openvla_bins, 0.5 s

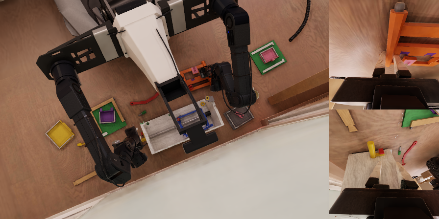R -125 114 1382, 18 -23 96, -38 -91 -14, 35. L 221 -200 1523, -9 -10 99, -94 34 -5, 18. Camera 1494, 0 -15 -99

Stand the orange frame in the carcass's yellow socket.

101 100 110 123 129 85 93 108 113 87 135 108 117 8
